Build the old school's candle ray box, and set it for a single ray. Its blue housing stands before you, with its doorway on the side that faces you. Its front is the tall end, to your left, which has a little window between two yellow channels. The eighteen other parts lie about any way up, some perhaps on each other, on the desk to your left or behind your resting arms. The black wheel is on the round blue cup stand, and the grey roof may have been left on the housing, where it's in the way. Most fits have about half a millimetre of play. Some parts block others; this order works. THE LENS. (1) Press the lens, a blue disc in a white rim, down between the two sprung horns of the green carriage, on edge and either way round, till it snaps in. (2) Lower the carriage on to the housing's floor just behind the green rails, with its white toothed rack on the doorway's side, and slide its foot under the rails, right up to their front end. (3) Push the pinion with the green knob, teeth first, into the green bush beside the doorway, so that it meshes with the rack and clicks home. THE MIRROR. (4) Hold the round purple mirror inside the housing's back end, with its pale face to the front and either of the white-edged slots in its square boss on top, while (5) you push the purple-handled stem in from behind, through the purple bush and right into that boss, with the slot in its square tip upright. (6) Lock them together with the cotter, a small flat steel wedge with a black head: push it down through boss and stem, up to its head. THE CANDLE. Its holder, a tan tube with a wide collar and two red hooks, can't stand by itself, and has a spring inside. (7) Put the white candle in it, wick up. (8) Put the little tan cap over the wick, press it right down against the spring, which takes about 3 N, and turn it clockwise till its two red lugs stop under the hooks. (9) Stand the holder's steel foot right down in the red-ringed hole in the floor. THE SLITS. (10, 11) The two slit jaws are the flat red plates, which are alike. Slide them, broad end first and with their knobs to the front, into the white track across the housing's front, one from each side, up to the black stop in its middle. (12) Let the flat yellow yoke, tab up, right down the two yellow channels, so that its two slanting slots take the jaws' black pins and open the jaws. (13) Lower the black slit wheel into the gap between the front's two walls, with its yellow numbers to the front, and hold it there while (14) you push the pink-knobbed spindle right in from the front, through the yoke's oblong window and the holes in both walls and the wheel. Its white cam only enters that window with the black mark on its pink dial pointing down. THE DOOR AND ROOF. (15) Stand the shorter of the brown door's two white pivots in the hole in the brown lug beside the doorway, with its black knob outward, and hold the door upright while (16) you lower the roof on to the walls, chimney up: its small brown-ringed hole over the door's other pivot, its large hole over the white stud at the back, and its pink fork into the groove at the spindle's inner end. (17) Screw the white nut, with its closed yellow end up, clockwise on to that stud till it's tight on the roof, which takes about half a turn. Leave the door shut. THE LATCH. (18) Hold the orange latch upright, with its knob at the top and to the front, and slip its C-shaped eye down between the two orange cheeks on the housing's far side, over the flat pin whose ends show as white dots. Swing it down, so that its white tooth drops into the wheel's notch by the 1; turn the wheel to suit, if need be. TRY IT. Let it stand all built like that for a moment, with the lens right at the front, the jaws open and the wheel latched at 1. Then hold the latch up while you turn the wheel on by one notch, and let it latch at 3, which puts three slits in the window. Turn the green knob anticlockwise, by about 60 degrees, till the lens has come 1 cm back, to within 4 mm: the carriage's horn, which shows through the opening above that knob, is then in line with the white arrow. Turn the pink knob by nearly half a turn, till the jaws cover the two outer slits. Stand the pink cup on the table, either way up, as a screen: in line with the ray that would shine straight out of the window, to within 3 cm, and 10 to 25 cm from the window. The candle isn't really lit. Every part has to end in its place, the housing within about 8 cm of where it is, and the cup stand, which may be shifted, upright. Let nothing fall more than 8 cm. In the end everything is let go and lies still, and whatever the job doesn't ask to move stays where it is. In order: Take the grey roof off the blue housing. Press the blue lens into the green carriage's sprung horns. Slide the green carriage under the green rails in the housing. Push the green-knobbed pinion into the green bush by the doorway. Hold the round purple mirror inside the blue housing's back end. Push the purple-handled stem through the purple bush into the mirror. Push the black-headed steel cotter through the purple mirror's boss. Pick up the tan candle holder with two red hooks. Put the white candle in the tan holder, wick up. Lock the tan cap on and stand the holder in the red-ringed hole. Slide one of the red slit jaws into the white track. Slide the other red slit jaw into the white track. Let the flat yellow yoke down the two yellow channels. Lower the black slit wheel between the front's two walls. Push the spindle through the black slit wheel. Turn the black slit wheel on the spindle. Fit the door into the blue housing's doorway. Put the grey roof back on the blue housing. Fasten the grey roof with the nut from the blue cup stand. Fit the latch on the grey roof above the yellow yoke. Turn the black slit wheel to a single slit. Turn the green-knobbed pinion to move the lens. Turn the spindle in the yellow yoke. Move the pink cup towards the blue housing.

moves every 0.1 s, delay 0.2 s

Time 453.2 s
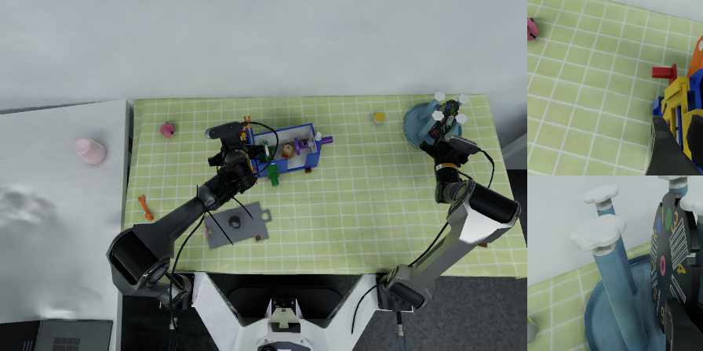C571 R623734363520533592593523472005 L467706344485577562596497527020

R499497500 L467489510495498488507
R499497500500499497496 L467489510496498488500
R500497500 L466490512497498488505
R500497500500499497496 L465493513498498487505
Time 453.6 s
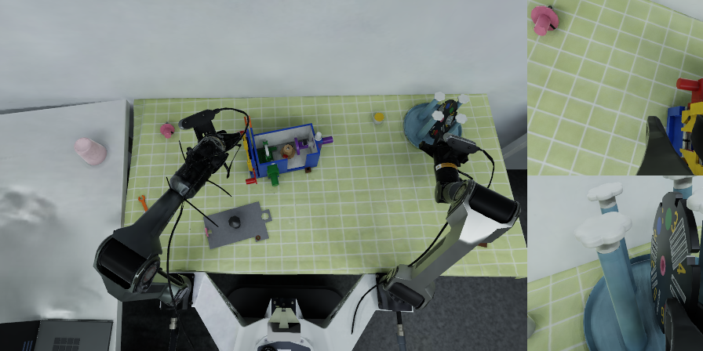C571 R623734363520533592594520473005 L454703347490583554594489533027

R500496500 L466494514499499487500
R499496500500499497496 L467501515499499488505
R499496500500499497496 L467507516499498489505
R499495499500499497496 L469512516499498490500
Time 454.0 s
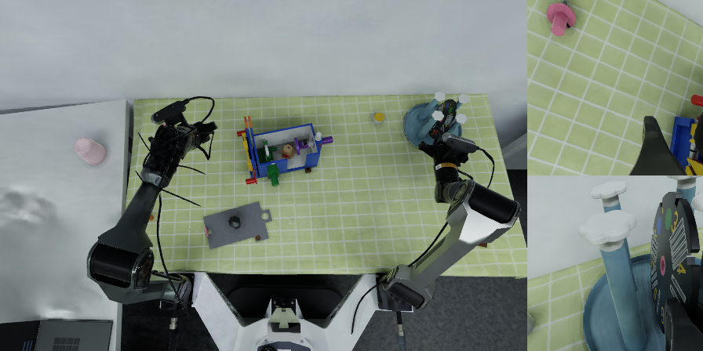C571 R623734363519533592595518474005 L442701351500587550590478538033

R499495499500499497496 L470520517498498489500
R499494499500499497496 L470523518498498489500
R498494499500499497496 L471524518499498490500
R498494499500499497496 L471525518500498490506
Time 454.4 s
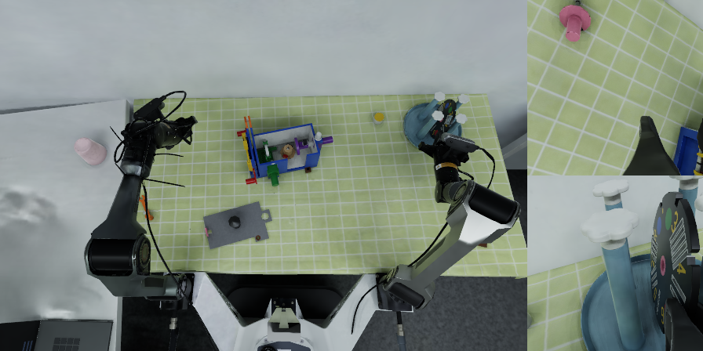C571 R623734363520534592595515474005 L431706355509588546586470542036

R498493499500499496496 L471526518501498490506
R497493498501499496496 L472525517501498490500
R497493498501499496496 L470526516502497491500
R497494497501499497496 L469527515502496491500
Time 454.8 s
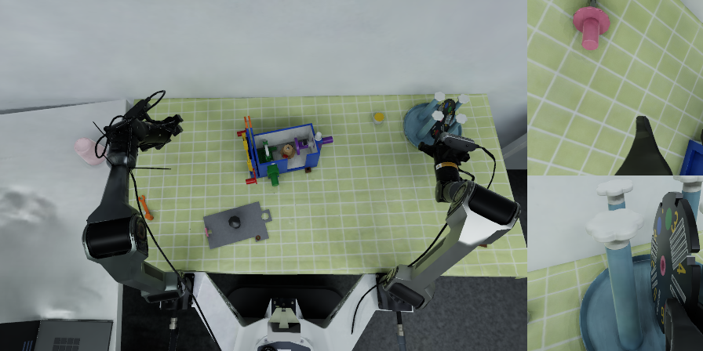C571 R622733363520534592596511475005 L422715359518588544580461545041

R498493498501499497496 L470526514502496492500
R498493497501499497496 L469527513503495492500
R498493496500499496496 L468528512503495492500
R497493495500499496496 L468527510504494492500
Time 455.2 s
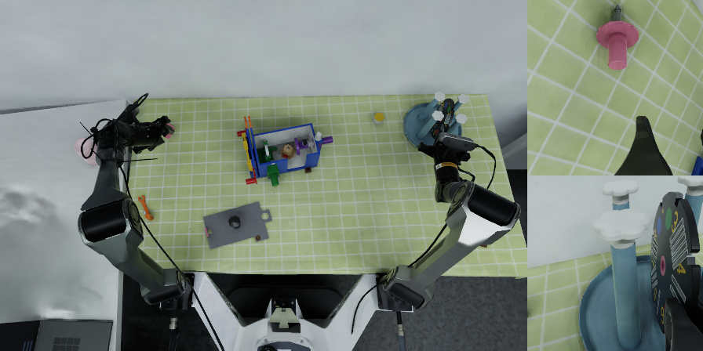C571 R622733363520534592597508476005 L412724363525586545574453548041

R496492489500498496496 L478518507503496495500
R495490484500498495496 L488508505502497498500
R493490477500498496496 L494502504
R494489472501499497496 L496501504
